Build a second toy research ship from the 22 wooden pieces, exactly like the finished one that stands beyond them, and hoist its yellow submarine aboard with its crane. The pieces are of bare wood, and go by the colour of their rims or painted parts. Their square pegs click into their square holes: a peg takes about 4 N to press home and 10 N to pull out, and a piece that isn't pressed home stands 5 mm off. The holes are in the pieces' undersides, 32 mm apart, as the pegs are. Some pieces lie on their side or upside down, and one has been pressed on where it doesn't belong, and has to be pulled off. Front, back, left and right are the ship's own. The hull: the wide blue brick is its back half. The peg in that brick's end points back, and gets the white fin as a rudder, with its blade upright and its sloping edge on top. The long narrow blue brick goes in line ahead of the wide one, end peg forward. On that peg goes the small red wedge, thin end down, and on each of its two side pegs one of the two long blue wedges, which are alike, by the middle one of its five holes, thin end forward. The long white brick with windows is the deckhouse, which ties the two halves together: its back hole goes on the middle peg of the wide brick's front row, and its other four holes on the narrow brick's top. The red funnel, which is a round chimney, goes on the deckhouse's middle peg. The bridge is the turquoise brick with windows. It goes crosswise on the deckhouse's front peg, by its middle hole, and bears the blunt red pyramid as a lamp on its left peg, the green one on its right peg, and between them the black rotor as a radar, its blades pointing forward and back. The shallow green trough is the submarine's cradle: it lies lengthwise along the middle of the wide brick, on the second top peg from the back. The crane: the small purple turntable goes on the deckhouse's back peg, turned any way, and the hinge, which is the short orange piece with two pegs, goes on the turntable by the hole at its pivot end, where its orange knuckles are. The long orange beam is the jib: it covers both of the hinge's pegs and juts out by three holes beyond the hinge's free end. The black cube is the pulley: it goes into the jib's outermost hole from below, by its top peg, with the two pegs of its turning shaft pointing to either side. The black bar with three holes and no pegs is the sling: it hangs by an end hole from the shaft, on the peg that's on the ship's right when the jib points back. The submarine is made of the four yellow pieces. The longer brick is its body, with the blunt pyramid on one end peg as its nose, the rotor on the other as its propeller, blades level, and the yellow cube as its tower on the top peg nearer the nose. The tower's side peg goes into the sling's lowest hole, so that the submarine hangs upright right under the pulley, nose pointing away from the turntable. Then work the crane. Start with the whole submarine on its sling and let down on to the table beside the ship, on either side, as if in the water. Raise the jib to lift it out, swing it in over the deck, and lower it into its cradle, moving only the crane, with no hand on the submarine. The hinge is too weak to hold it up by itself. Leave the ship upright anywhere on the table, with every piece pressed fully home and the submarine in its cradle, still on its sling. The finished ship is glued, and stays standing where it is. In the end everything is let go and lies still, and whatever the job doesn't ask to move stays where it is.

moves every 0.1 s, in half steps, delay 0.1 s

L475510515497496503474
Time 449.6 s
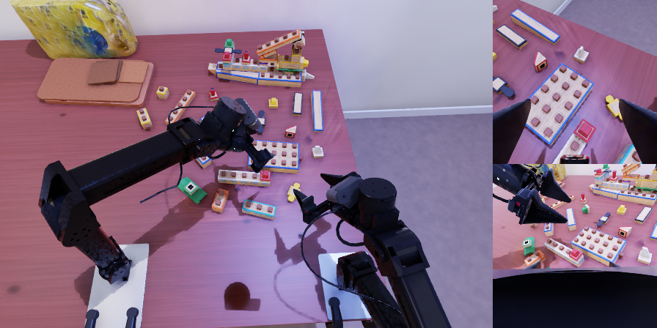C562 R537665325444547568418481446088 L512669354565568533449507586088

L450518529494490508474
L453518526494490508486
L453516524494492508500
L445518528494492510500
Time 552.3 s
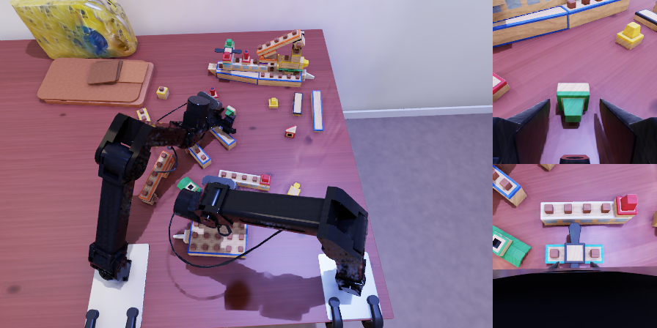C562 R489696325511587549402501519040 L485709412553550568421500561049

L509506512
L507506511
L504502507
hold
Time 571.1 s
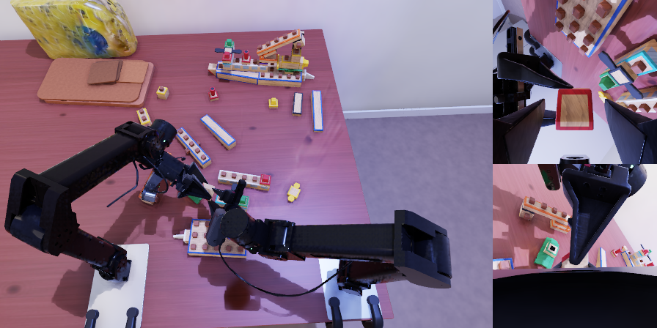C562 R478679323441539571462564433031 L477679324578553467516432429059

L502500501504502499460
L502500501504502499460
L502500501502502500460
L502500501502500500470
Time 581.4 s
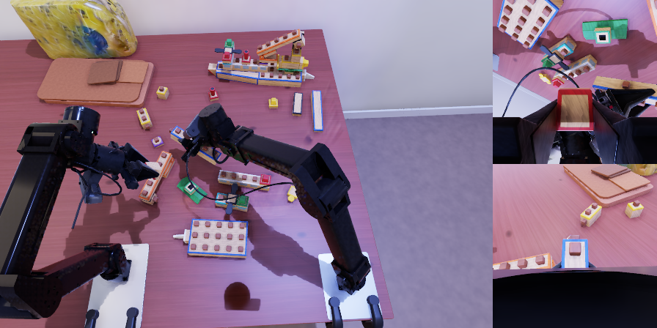C562 R451687371419550531460492409031 L446659330560578517554476419031

R504432450515460527490 L508470482524508529490
R503436448515460527490 L511480477526508529490
R505440445513460528490 L512488472526508529490
R508446440513460528490 L514496480528506528490
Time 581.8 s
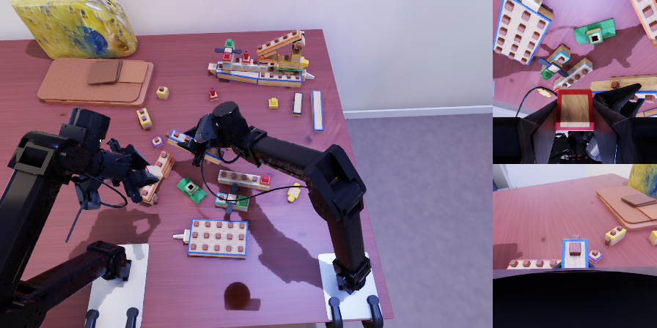C562 R453678362407535513484494402031 L449655323546585525549499413031

R509450438513460528490 L514502488525506527490
R510458434513460528490 L518514508519502518490
R512462433515462527490 L522522521512498507490
R513468431513462528490 L516514521507496502490
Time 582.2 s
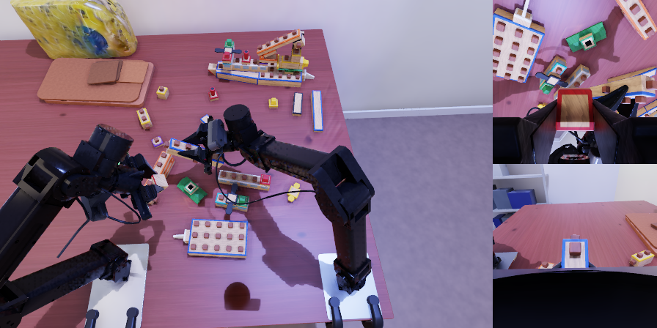C562 R455673350402520492508499400031 L452659321536588531544514411031

R515472428513460528490 L508500515506498499490
R515478430513464526490 L504494509
R514484441510468522490 L504494507
R510488450506474517490 L504496507
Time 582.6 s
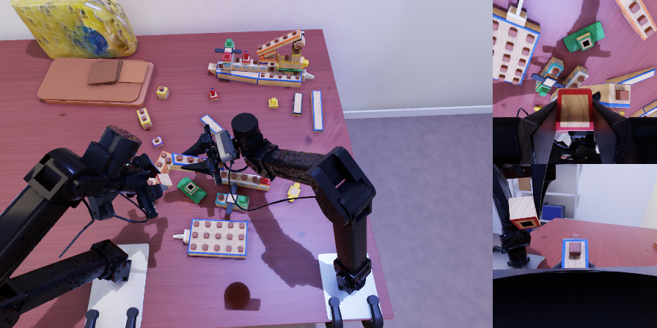C562 R458670339404506472529509405031 L452659322535588532544515412031

R506490467504484509490 L504496507
R503492472504488507490 L501496506
R504496474502488508490 L501498504
R506496474502486508490
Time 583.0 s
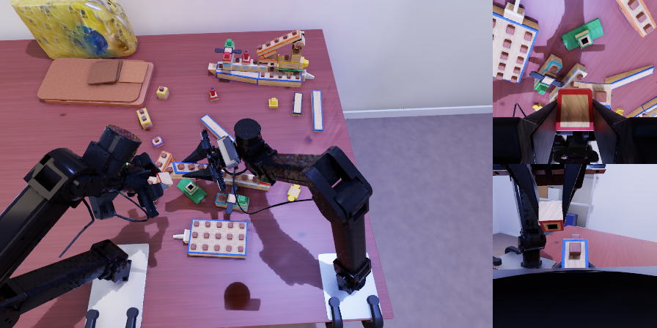C562 R459669333407501463536513408031 L453659323536587533545515412031

R507494478501488506490
R505494478501490506490
R503496479501490506490
R503498481501490504490
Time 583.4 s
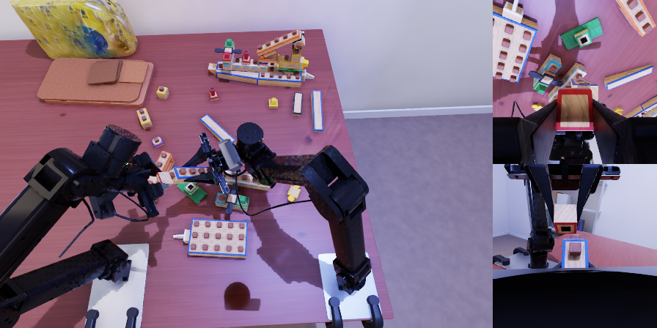C562 R460669330409498458541517411031 L453659323536587534545516412031

R504496483501492504490
R503496489
R500498494
hold
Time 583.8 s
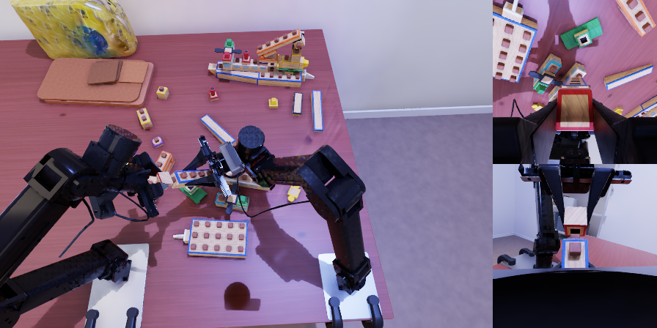C562 R460669328411496454544519412031 L453659323536587534545516412031

hold
hold
hold
L500502502
L503504503500502502490
